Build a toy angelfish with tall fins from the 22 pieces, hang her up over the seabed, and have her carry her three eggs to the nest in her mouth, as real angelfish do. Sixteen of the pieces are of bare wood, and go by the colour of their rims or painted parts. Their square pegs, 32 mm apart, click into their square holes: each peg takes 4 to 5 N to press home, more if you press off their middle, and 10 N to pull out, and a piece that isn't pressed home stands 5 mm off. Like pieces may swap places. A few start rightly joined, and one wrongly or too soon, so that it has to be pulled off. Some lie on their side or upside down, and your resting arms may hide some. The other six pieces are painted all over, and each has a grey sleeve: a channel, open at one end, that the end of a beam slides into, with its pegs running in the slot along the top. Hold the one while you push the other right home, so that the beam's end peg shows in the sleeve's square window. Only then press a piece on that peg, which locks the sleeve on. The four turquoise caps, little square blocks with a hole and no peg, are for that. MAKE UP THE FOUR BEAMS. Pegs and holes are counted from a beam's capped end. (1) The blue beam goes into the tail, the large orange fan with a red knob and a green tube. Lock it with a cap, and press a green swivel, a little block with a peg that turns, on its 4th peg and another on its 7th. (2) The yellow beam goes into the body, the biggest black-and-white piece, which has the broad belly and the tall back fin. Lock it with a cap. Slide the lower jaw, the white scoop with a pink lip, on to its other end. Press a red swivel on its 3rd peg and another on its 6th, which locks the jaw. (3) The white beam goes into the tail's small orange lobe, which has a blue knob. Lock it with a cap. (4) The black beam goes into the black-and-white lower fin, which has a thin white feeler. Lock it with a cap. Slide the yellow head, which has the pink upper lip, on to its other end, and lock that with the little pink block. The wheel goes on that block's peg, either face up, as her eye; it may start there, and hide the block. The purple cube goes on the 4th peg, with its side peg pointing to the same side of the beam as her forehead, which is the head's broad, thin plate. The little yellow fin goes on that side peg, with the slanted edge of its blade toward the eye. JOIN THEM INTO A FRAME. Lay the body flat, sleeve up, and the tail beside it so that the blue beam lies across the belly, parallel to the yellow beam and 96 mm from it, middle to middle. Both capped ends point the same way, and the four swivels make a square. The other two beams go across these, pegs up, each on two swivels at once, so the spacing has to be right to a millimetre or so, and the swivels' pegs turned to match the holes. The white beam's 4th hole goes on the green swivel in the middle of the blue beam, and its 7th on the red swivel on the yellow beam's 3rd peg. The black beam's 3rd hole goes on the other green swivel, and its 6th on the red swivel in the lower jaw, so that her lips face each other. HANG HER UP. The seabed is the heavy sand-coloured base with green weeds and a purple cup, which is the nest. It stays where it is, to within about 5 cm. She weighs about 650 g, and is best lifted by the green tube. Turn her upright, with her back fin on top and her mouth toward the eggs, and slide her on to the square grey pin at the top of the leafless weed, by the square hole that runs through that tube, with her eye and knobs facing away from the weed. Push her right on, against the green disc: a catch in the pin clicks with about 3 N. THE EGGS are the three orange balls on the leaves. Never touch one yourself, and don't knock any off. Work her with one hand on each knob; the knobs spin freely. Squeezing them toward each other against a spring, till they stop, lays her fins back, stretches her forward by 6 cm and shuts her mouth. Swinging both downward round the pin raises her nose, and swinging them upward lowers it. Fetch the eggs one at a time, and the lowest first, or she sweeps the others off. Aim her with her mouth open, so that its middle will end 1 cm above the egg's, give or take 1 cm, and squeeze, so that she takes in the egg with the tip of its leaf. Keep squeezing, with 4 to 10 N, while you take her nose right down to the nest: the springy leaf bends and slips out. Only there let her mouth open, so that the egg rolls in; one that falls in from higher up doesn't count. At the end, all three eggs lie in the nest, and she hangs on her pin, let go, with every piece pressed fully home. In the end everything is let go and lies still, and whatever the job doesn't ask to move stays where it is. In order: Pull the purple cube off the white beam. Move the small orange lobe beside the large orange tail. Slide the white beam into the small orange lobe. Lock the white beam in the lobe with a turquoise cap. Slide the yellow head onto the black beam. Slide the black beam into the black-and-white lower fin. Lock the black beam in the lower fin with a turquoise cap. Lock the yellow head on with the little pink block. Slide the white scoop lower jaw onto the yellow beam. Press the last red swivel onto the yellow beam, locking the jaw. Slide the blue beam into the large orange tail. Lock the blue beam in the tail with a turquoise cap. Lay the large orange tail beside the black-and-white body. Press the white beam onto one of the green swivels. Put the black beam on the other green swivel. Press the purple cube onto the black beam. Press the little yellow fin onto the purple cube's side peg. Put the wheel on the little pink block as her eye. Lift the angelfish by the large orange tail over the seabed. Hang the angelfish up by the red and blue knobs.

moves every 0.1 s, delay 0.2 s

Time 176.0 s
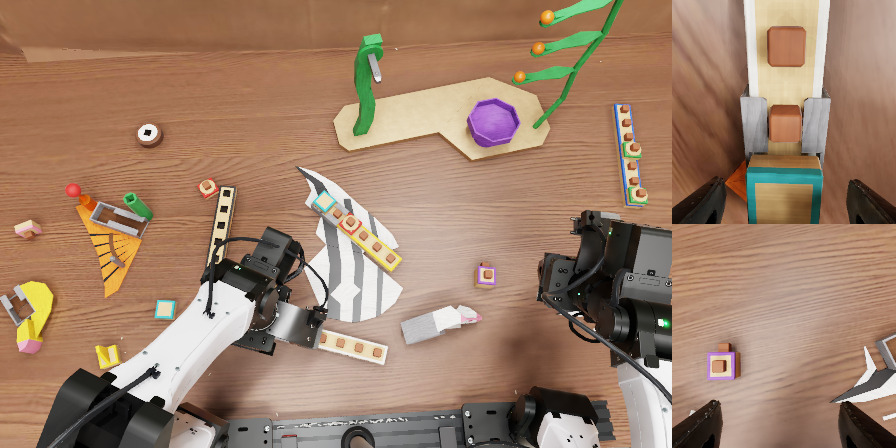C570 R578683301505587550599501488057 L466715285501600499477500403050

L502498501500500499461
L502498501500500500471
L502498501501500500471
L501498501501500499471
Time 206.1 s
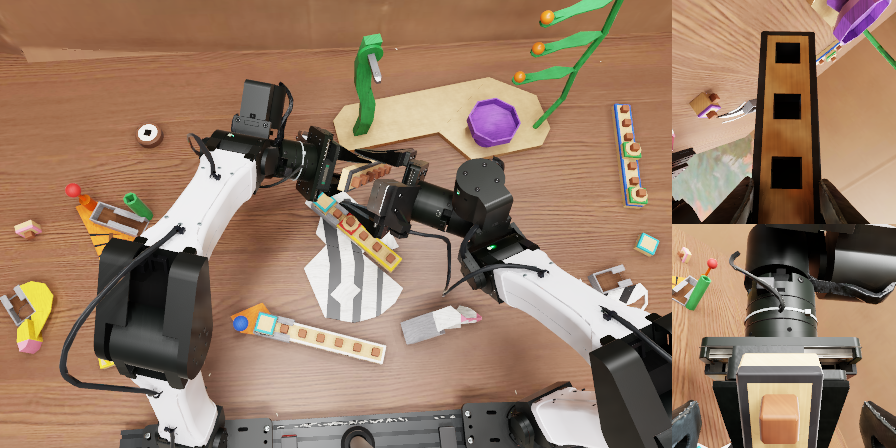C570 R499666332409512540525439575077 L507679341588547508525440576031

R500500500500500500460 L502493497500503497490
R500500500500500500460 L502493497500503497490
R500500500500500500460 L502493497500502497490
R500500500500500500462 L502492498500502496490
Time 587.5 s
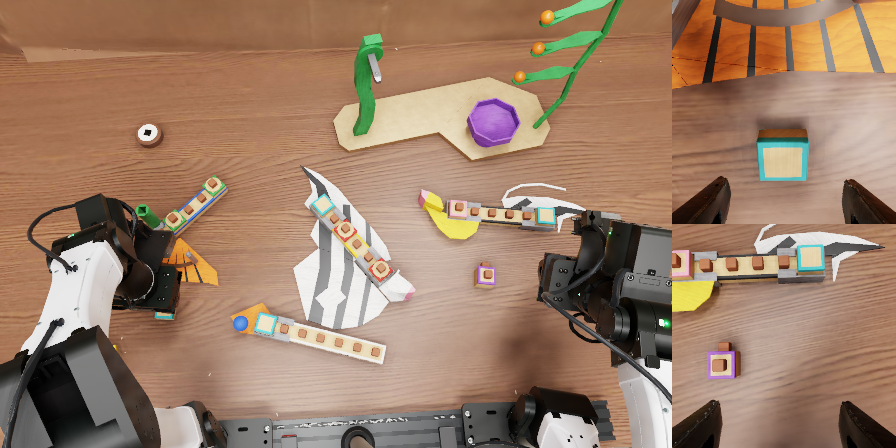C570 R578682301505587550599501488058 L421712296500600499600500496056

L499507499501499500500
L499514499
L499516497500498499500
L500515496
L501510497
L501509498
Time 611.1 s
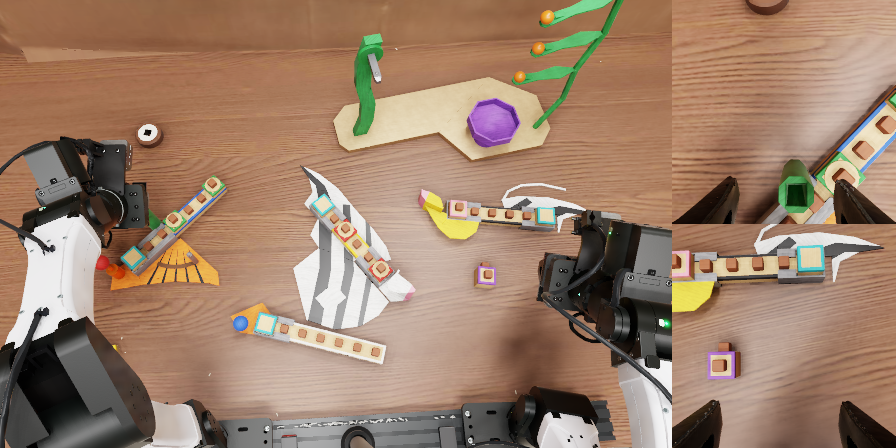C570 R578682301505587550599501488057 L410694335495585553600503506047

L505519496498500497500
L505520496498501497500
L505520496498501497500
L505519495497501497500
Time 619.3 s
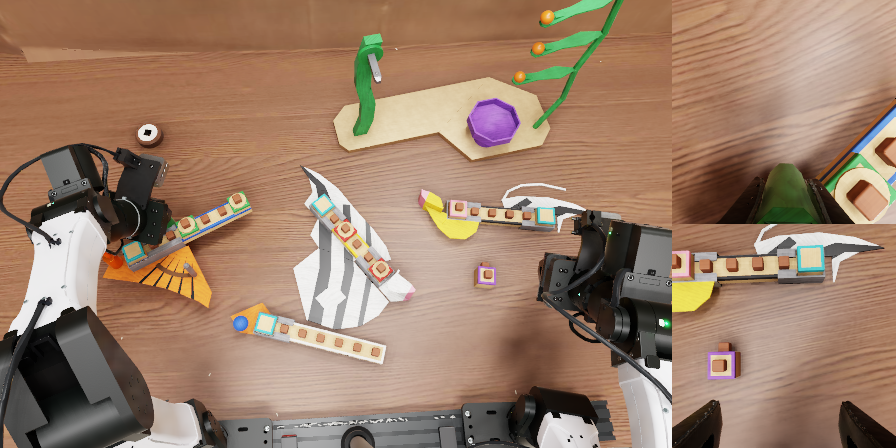C570 R578682301505587550599501488057 L427698330522588542594493465022

L539475501509528501490
L539475502509528501490
L539475502510528501490
L538474503510528501490
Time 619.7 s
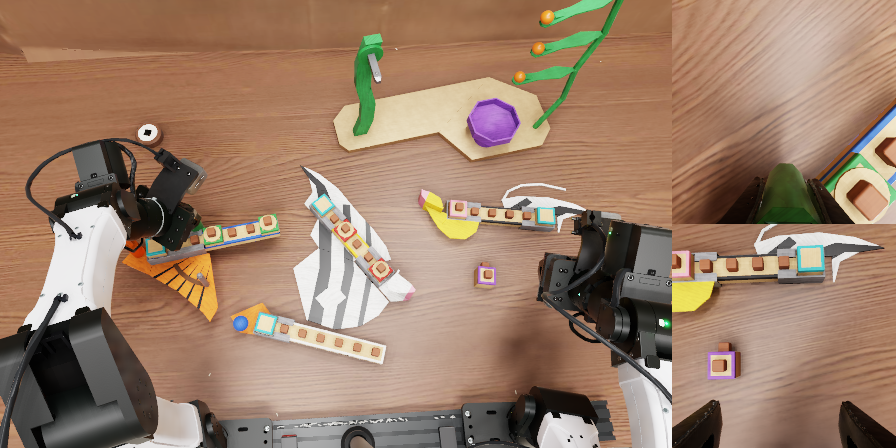C570 R578682301505587550599501488057 L439698328532588535582492444022

L537474504510528500490
L538475505509528499490
L538477505509527499490
L539481504508527499490
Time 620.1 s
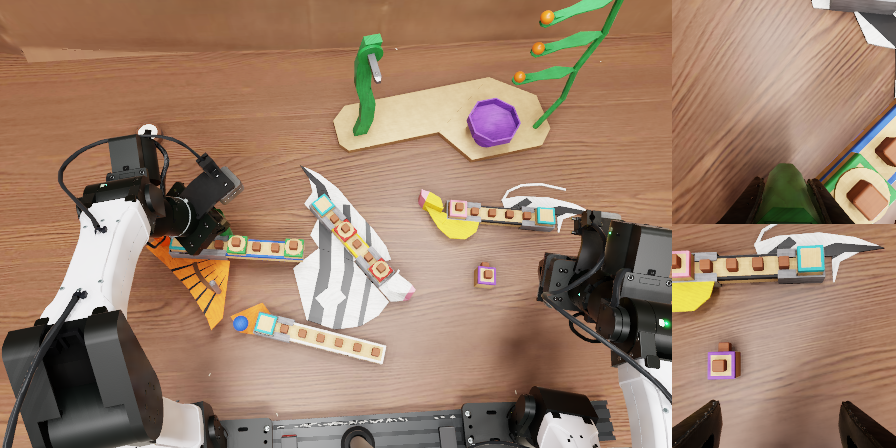C570 R578682301505587550599501488057 L453696326542587525561494421022

L539484503507527498490
L538485502506527498490
L539485503506527498490
L539485503506527498490
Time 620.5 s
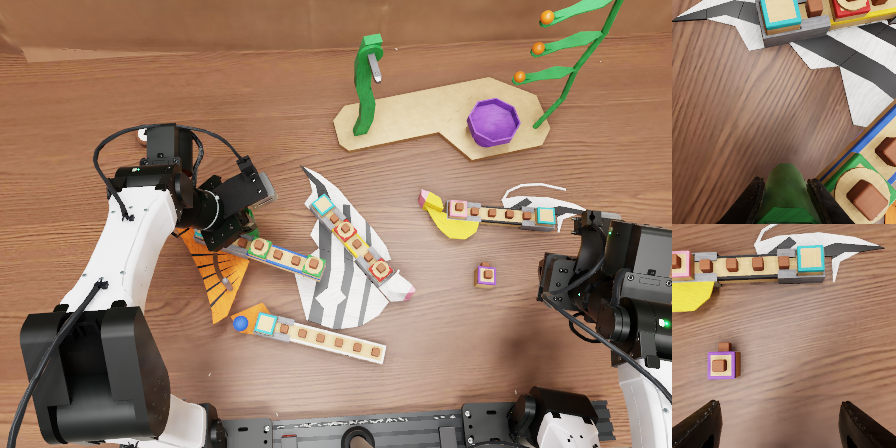C570 R578682301505587550599501488057 L464696324547587515541494409022

L540486502506527497490
L535492502506527497490
L529497503506525496490
L519497504505519497490
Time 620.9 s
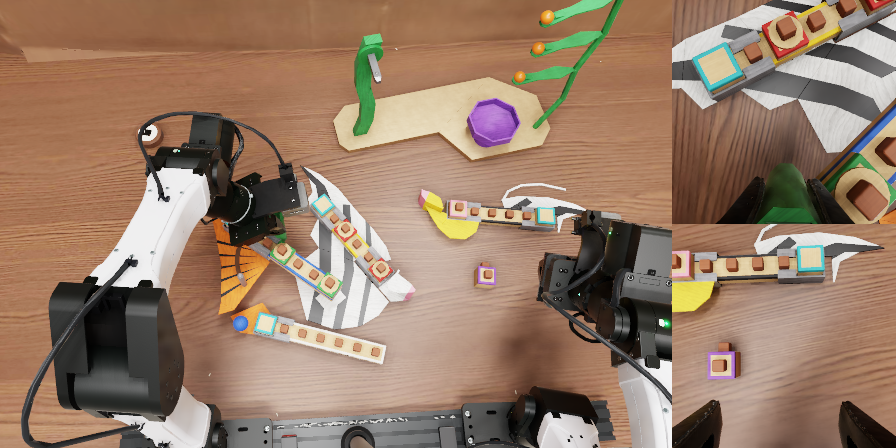C570 R578682301505587550599501488057 L476696323550587502514494401022

L511498505505514497490
L508498506505509497490
L507498507505507497490
L506496506504505497490
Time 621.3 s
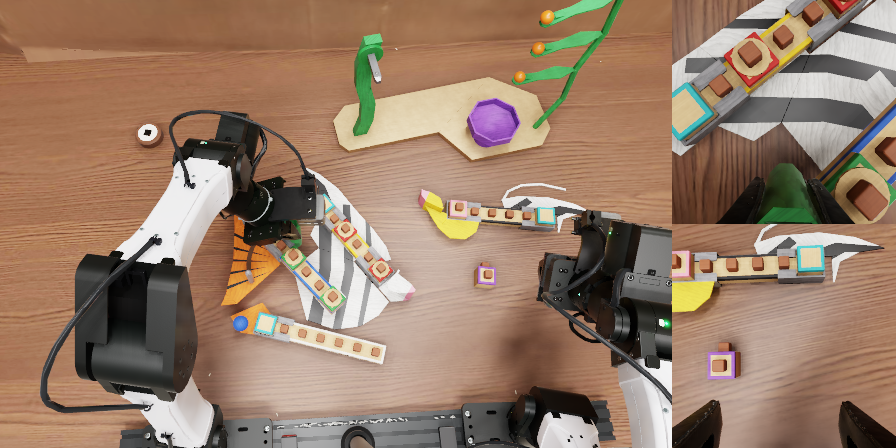C570 R578682301505587550599501488057 L479701322550586494498494400022

L506497505504504497490
L506498505503503497490
L505500503502503497490
L505502500501502497490
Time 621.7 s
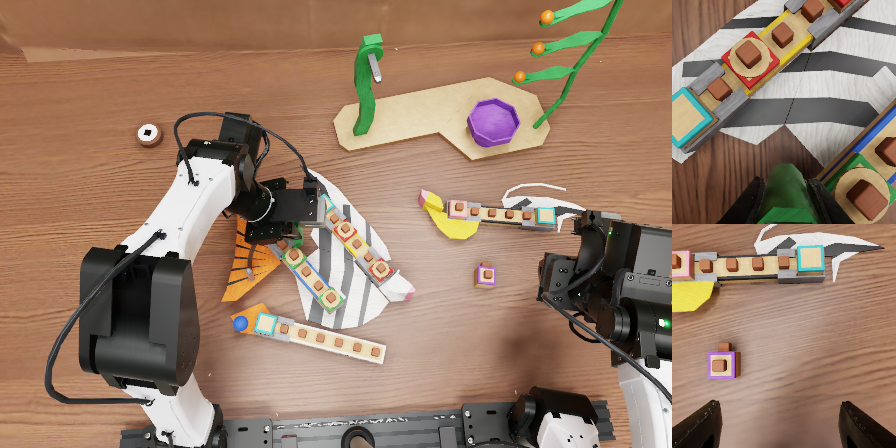C570 R578682301505587550599501488057 L480702323550586495496496400022

L506503500501502497490
L505500500501502497490
L505497500501502497490
L505495500501502497490
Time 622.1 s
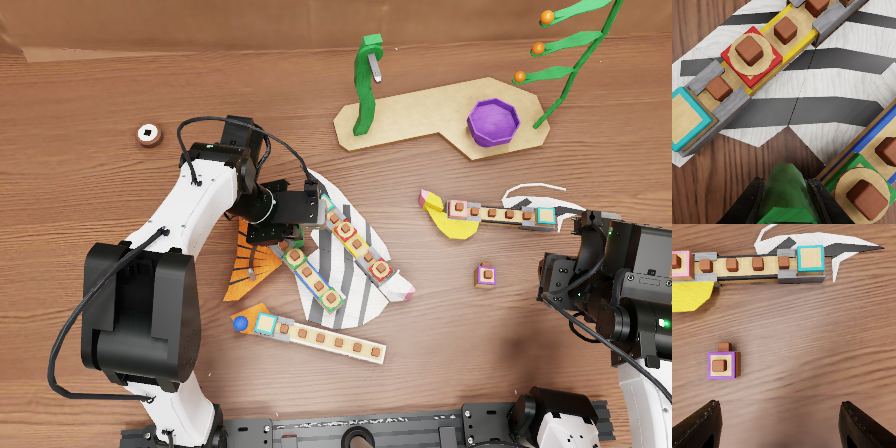C570 R578682301505587550599501488057 L480705323550586495496496400022

L505493501502502497490
L505493502502502497490
L505493501502502497490
L505493501502502497490
L505493501502502497490
L505492502502502497490
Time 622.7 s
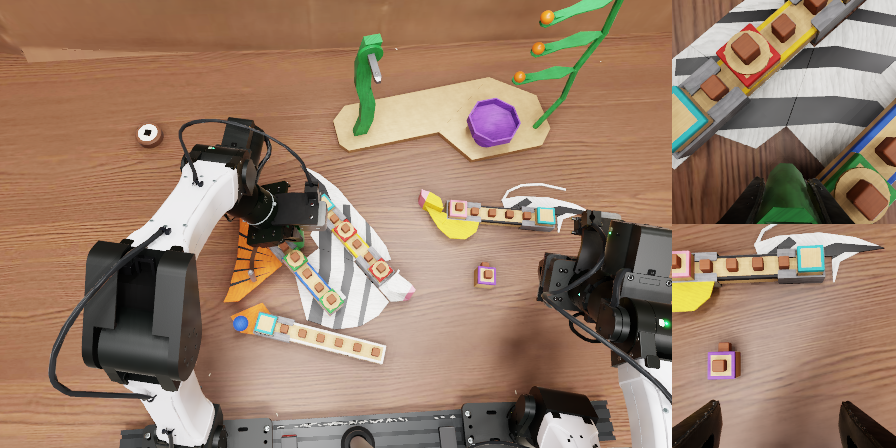C570 R578682301505587550599501488057 L480706322550586494496496400022

L505492502502502497490
L505492502502502497490
L505492502502502497490
L505492502502502497490
L505492502502502497490
L505492502502501498490
L503493503
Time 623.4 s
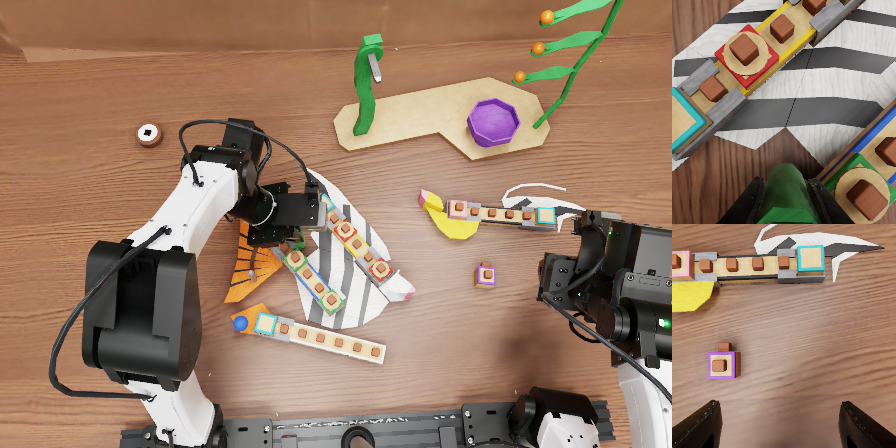C570 R578682301505587550599501488057 L480706322551586494495496400022

L502493503
L501493503
L501493503
L501493503
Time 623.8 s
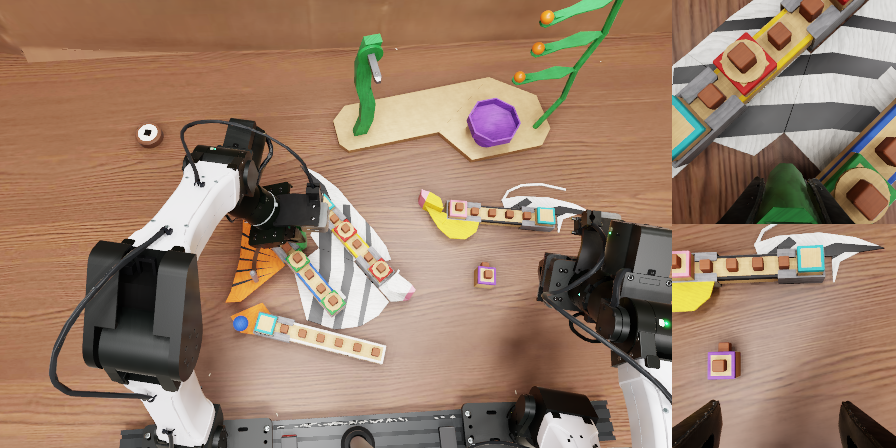C570 R578682301505587550599501488057 L481705322552585494494497400022

L501493503
L501493503
L501493503
L501494503
L501494504
L501494504
L500494504
L500494504
L500494504
L500494504
L500494504
L500495503
L500496502
L500496501
L500497501
L500497501
L501501501501500499490
L503503500
L504506499500500498490
L504509497500501498490
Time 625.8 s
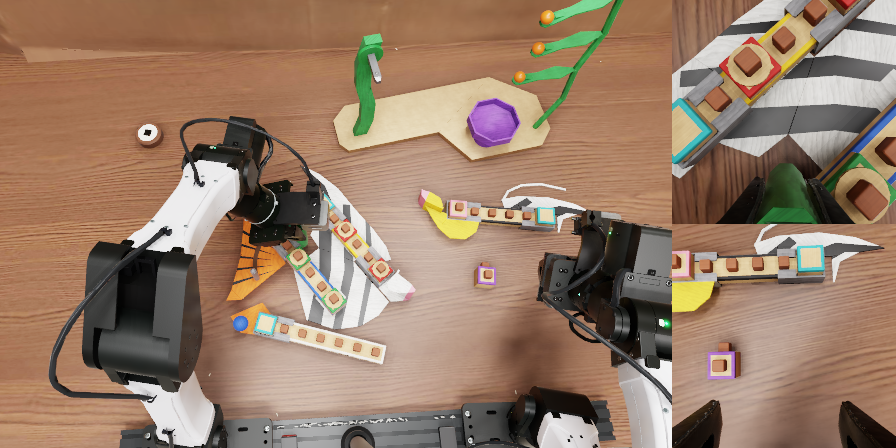C570 R578682301505587550599501488057 L482704323552585495494498400022

L504512494
L503515491497501498490
L502515489496500499490
L501514490496500499490
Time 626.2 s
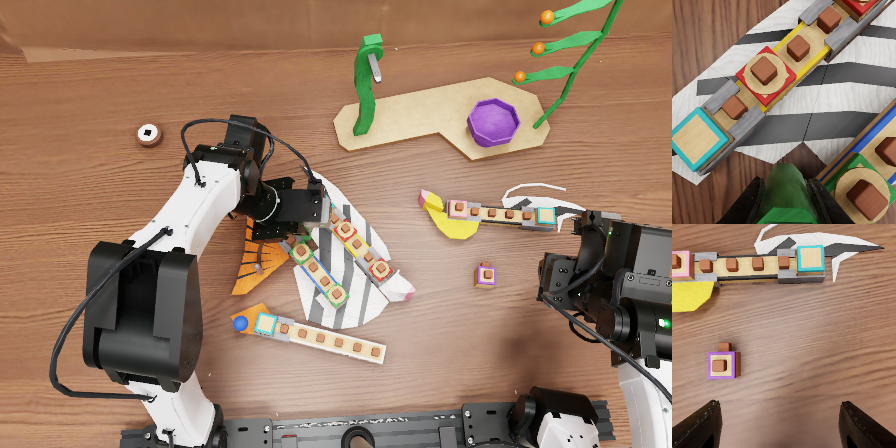C570 R578682301505587550599501488057 L483705325554584498494502400022

L500513490496500500490
L499512491496500500490
L499511491496500501490
L499511492496500501490
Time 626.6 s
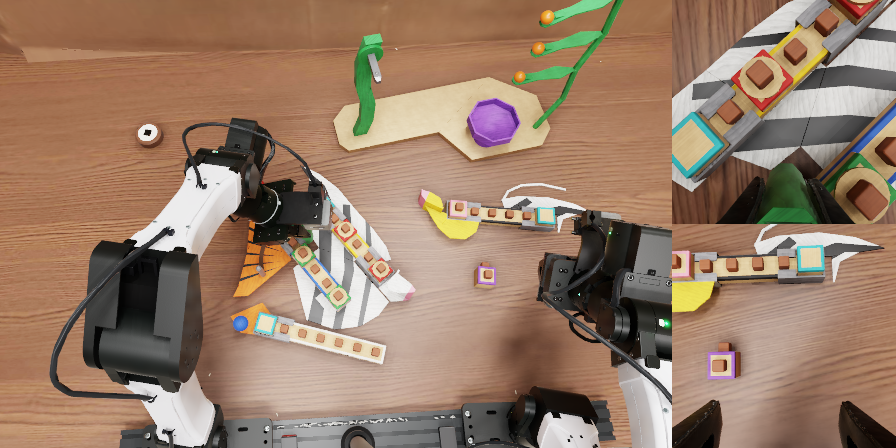C570 R578682301505587550599501488057 L483705324555584498493502400022

L499511492496500501490
L499511492496500501490
L499511492496500501490
L499511492496500501490
L499511492497500501490
L499509494
L499507497
L499505499
L499505499
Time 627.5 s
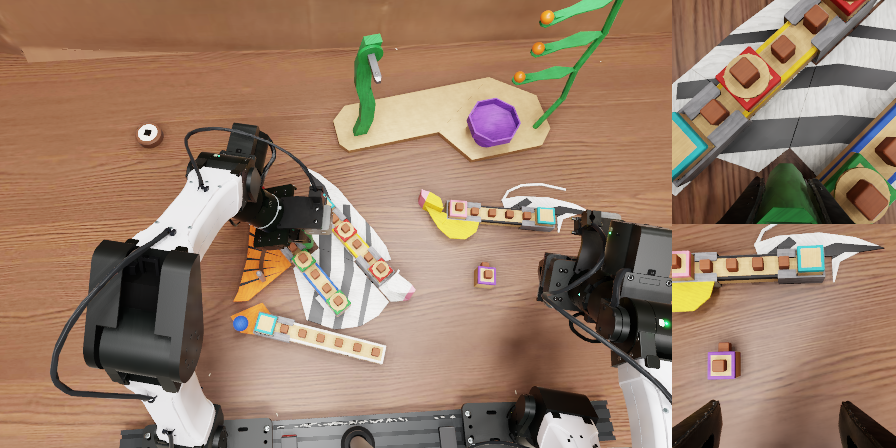C570 R578682301505587550599501488057 L483707322555584496493500400022

L499505499
L499505499
L499504499
L499504499
L499504499
L499504499
L499503499
L499503499
L499503499
L499503499
L499503500
L500503500
L500503500
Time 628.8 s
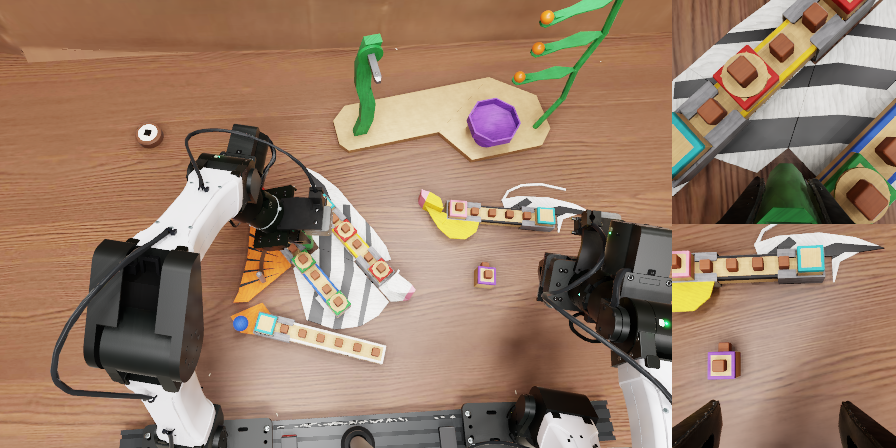C570 R578682301505587550599501488057 L483708322555584496493500400022

L499503500
L499503499
L499503499
L499505500
L499507500498499500490
L499509500
L499510499497499500490
L499507500
L499505500
L499504500
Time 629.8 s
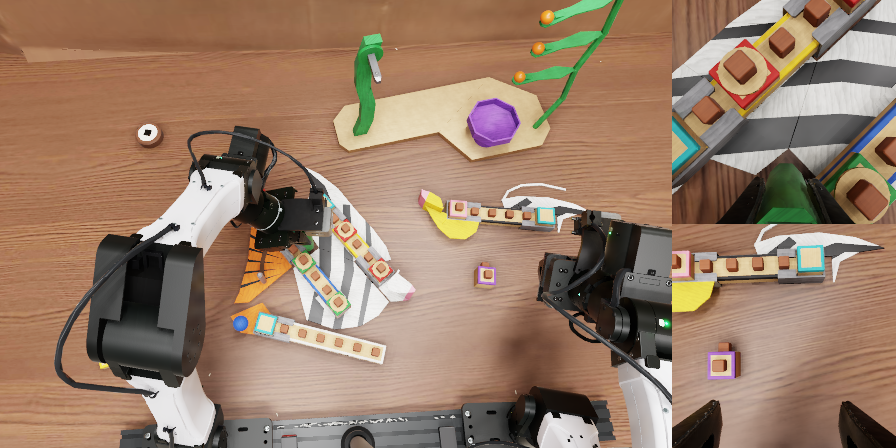C570 R578682301505587550599501488057 L483710322555584495493499400022

L499504500
L499504500
L499504500
L499504500
L499504500
L500503499
L500503499
L500503499
L500503499
L500503499
L499504498498500501490
L498504497
L498504497
L498503497
L498503497
L498503497
L498503497
L498503497
L498503497
L498503497
L498503497
L498502498
L498502498
L498502499
L498502499
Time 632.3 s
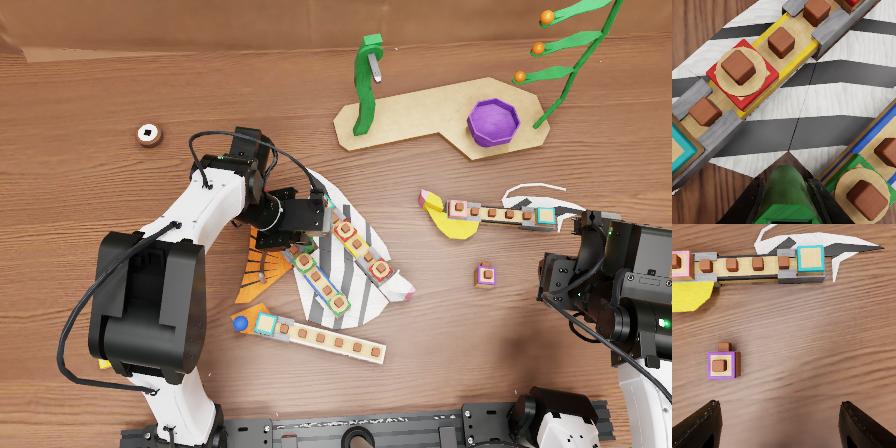C570 R578682301505587550599501488057 L484710322555584495493498400022

L499502499
L499502499
L499502499
L498502499
L498502499
L498502499
L499502499
L499501499
L498502498499499502490
L497502498498499503490
L497502498498499503490
L497502498498498502490
L497502498498498502490
L497502498498498502490
L497502498498499502490
L497502498498499502490
L498502498498499502490
L498502498498499502490
L497502498498499502490
L497502498498499502490
L498502498498499502490
L498502498498499502490
L497502498498499502490
L497502498498498503490
L496502497498498503490
L496502497498498503490
L496502497498498503490
L496502497498498503490
L496502497498498503490
L496501498498498503490
L496501498498498503490
L497501498498498503490
L497501497498499502490
L497501498498499502490
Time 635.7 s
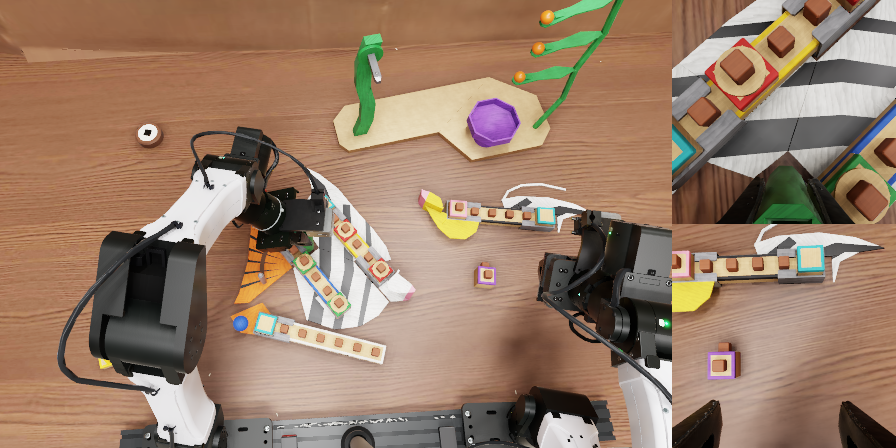C570 R578682301505587550599501488057 L484710322554584495493498400022

L497501497
L497501497
L497501498
L497501498
L497501498499499502519
L497501498499499502519
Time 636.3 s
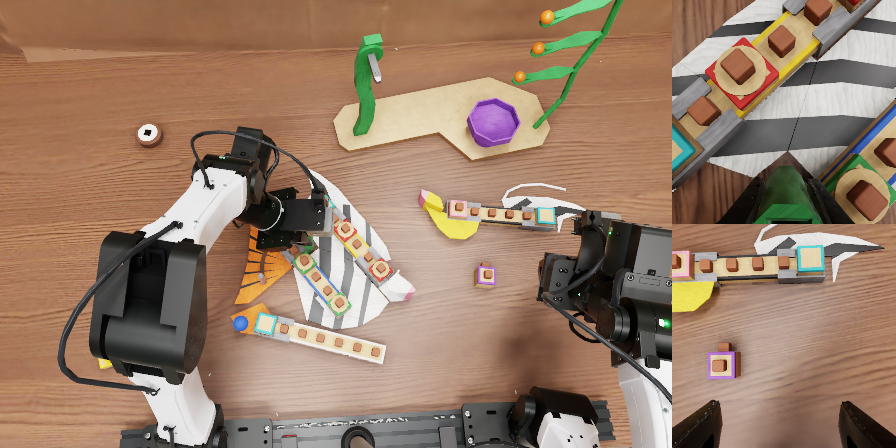C570 R578682301505587550599501488057 L484710322554584494494498400022

L497501498499500502516
L501494505504502499500
L502492506505504498500
L502492506505504498500
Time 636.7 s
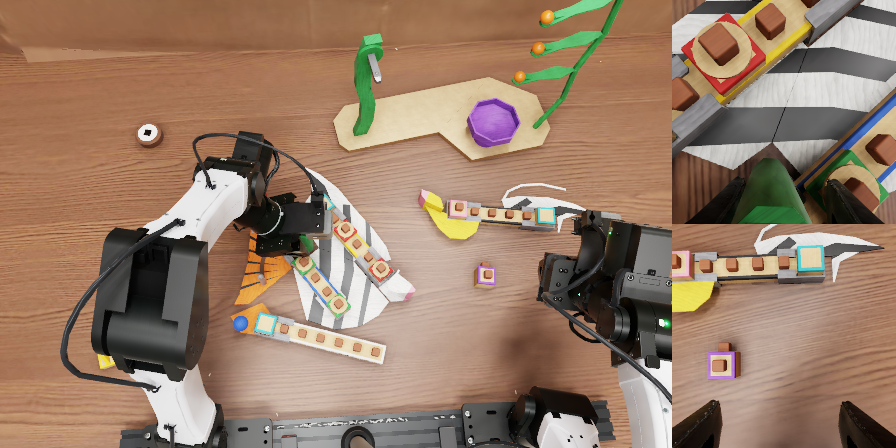C570 R578682301505587550599501488057 L482713320551585491498491400040

L502492506506504498500
L503492506506504498500
L503492506506504498500
L502492506506505497500
L502492506506505497500
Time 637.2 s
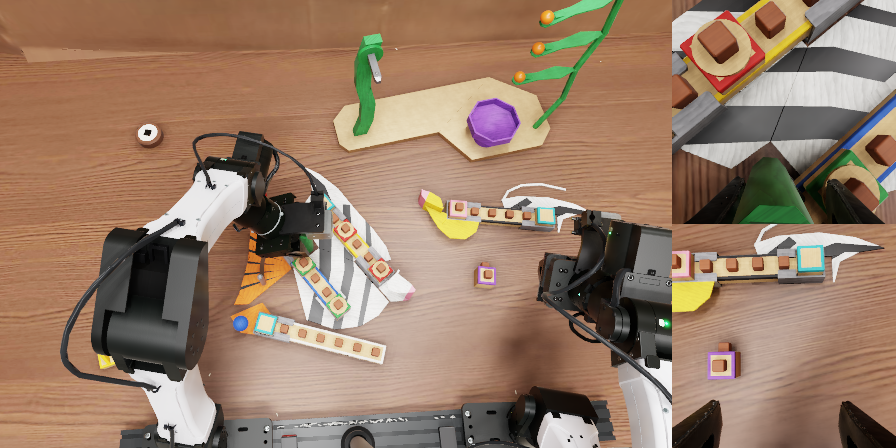C570 R578682301505587550599501488057 L482713320551585491499490400040

L503492506506505497500
L503492506506505497500
L503492506506505497500
L503492506506505497500
L503492506506505497500
L503492506506505497500
L503492506506505498500
L502492506505504498500
L502492506505502498500
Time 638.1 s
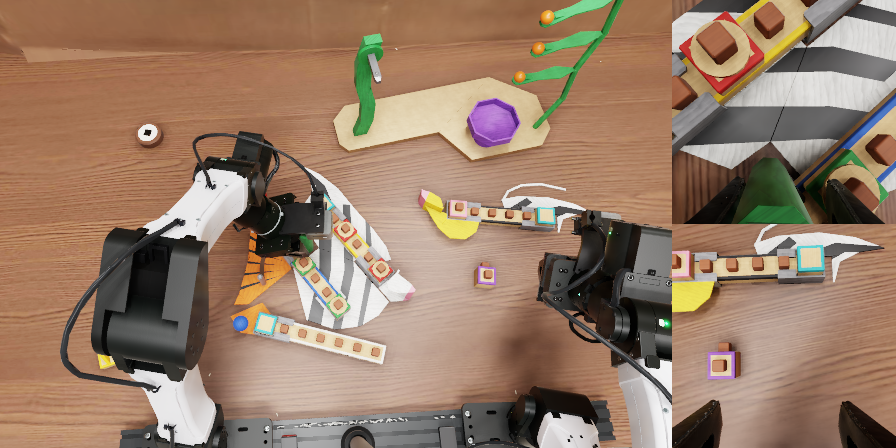C570 R578682301505587550599501488057 L482713320551585491497491400040

L502492506504502498500
L502493506504501498500
L503491507505501499500
L503489507505502499500
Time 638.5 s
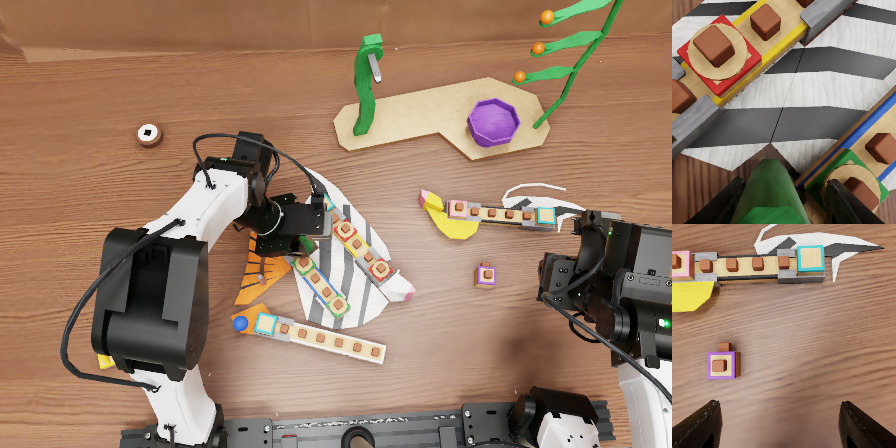C570 R578682301505587550599501488057 L482713320551585491495492400040

L504487508506502499500
L504485509507502499500
L504483510508503499500
L505482511509503499500
L504482511509502499500
L504482511508502499500
L504482511508502499500
L504482511508502499500
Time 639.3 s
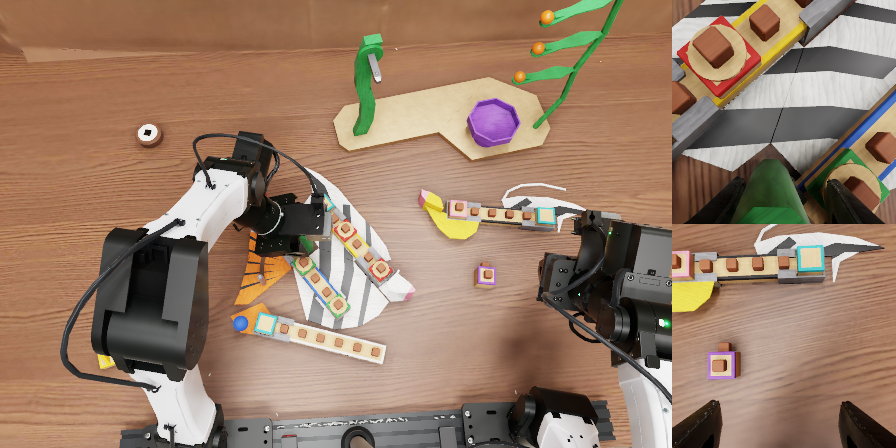C570 R578682301505587550599501488057 L482713320551585491494493400040

L504482511508502499500
L504482511508502499500
L504482511508502499500
L504482511508501499500
L504482511508501499500
L504484509507501499500
L504487508506501499500
L504487508506501499500
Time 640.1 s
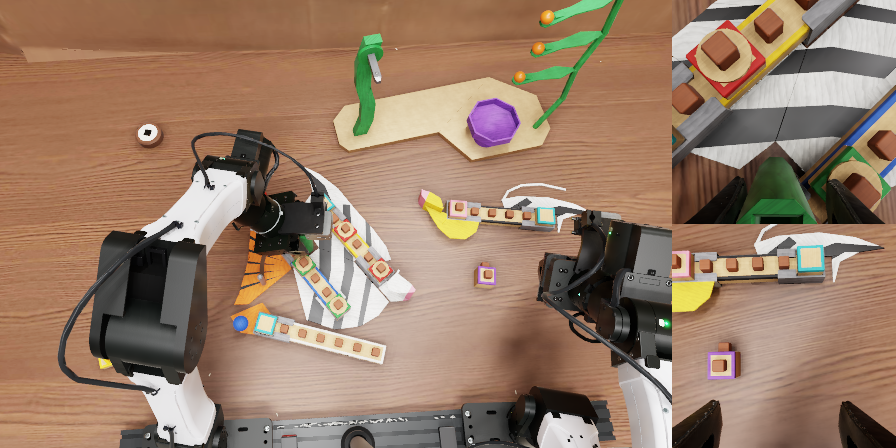C570 R578682301505587550599501488057 L482711321551586493494495400040

L505487508506501499500
L505487508505501499500
L505487508505501498500
L504487508505501498500
L504488507505501498500
L504488507505501498500
L504488507505501498500
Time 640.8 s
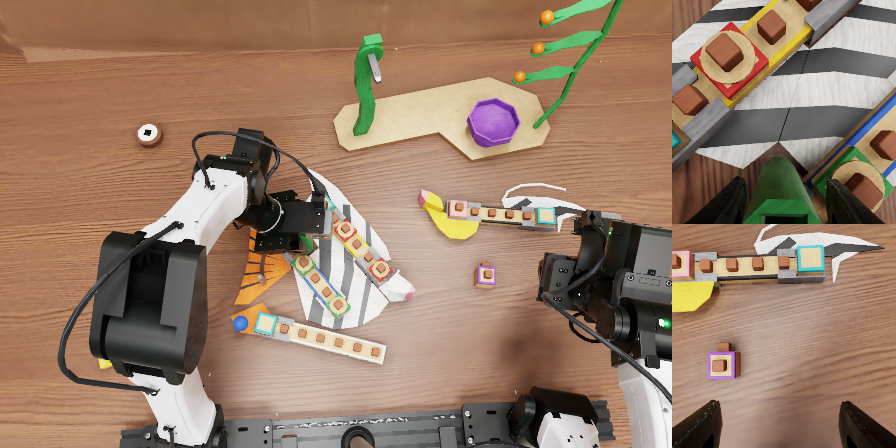C570 R578682301505587550599501488057 L482711321551586494493496400040

L504488507505501498500
L504488507505501498500
L504489506504500499500
L503492504503500499500
L502496502
L502498500
hold
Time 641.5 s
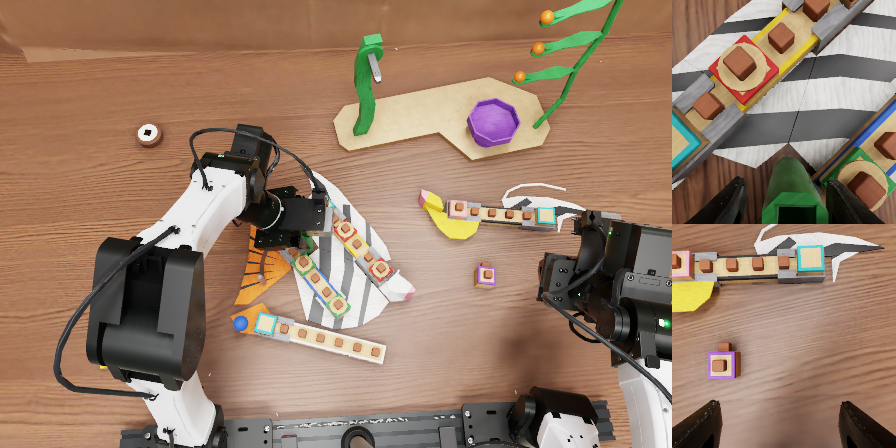C570 R578682301505587550599501488057 L483708322551586496493499400040

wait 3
L501499501
L501499502
L501500503
L501500504
L501501503
L500502501
L500504500
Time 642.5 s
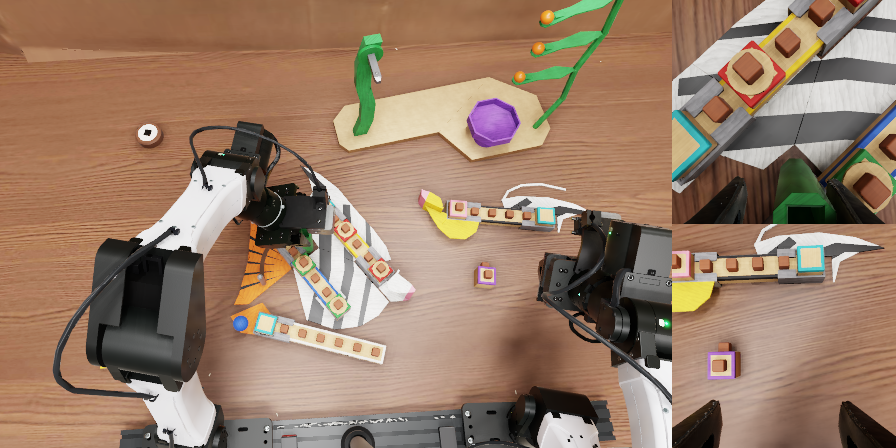C570 R578682301505587550599501488057 L483707324552586497493501400040

L500504500
L500504499
L500504499
L500504499
L500504499
L500504499
L500504499
L500504500
L500504499
L500504500
L500504499498500500493
L500504499498500500493
L500504500
L500504500
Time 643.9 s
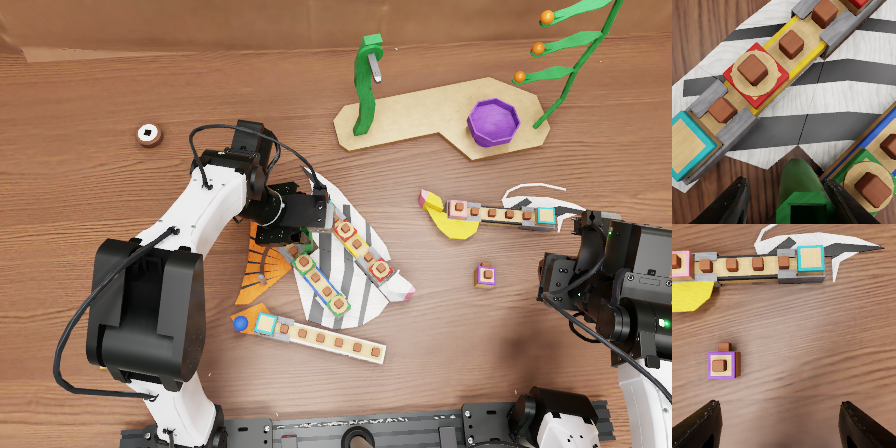C570 R578682301505587550599501488057 L483707324552586497493501400034

L500504500
L500504500
L500504500
L500504500
L500504500
L500504500
L500504500
L500504500
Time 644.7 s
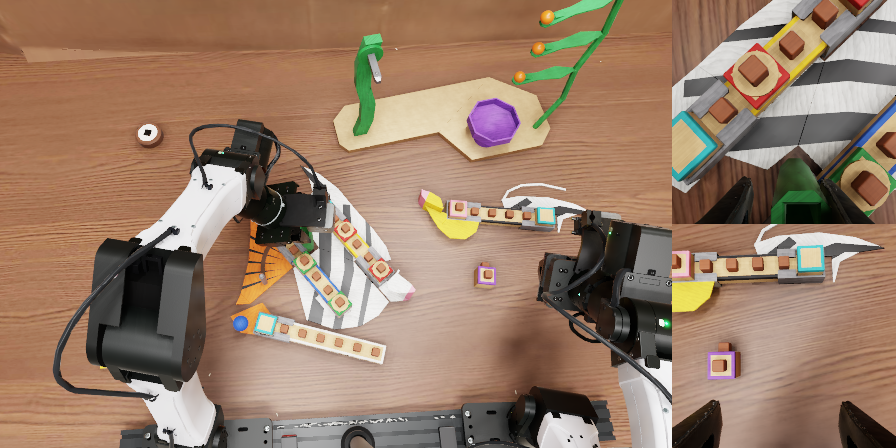C570 R578682301505587550599501488057 L484707324552586497493501400034

L500504499
L499504499
L499503499
L499502499
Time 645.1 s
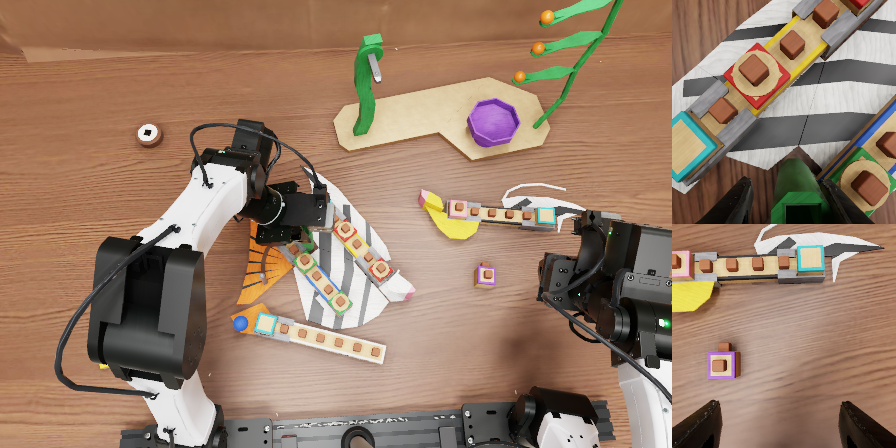C570 R578682301505587550599501488057 L484707324552586497493501400034

L499502499
L499502499
L500502499
L499502499
L500502499
L500502499
L499502499
L499502499
L500502499
L500502497500500500514
L499501496500500500514
L499501493499500500507
L499501490
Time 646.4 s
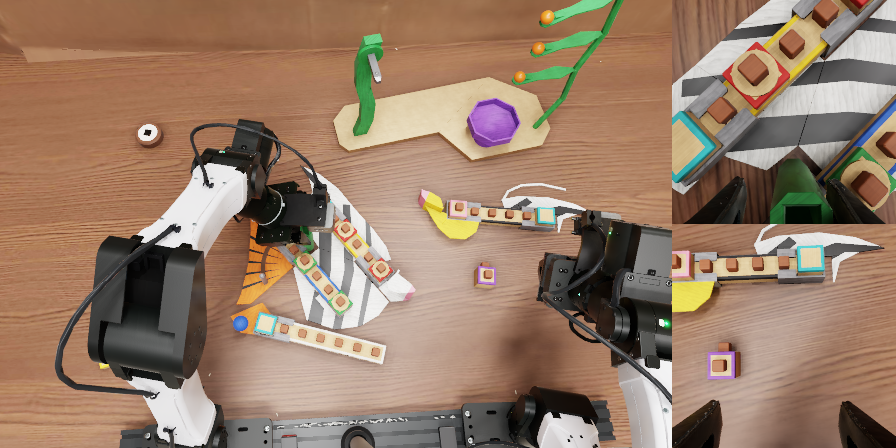C570 R578682301505587550599501488057 L484707324552586497493500400047

L499501489
L499500487
L499498490
L500496492
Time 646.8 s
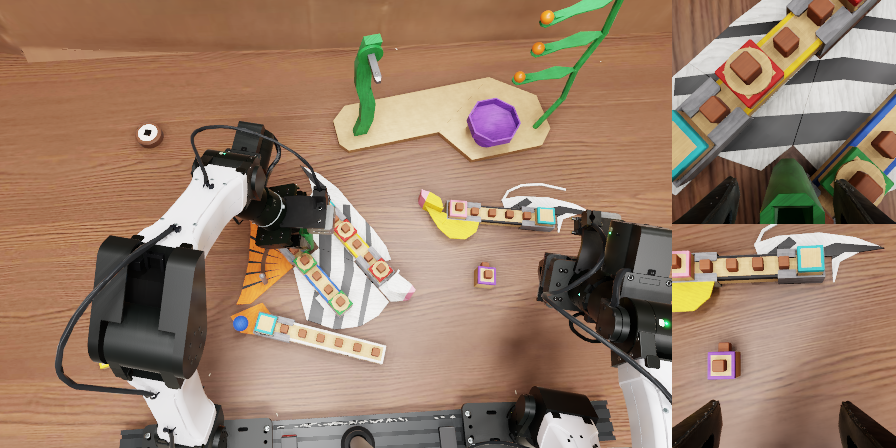C570 R578682301505587550599501488057 L483709322551586495493499400047

L500495494
L500495494
L500495495
L500494495
L500494495
L500494495
L500494495
L500494495
L500494495
L501495497
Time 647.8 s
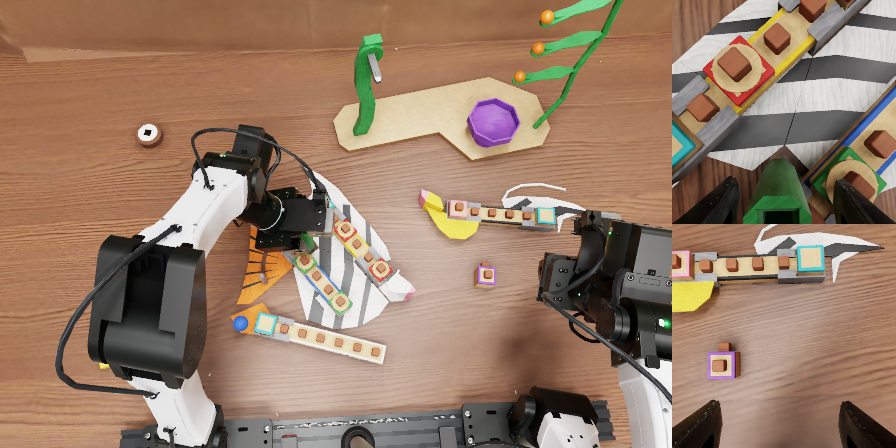C570 R578682301505587550599501488057 L483709321551586494493498400047

L501497498
hold
hold
hold
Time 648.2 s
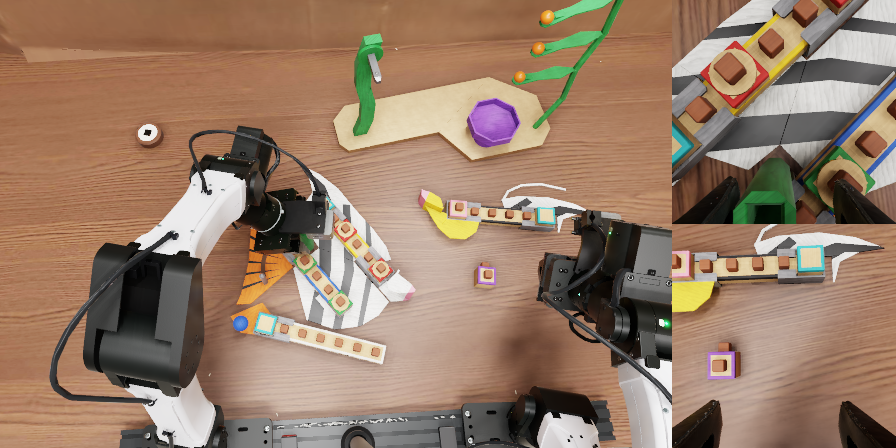C570 R578682301505587550599501488057 L483708320551586495492499400047

hold
L500500500501500500487
L500500500501500500487
L500500500500500500493
hold
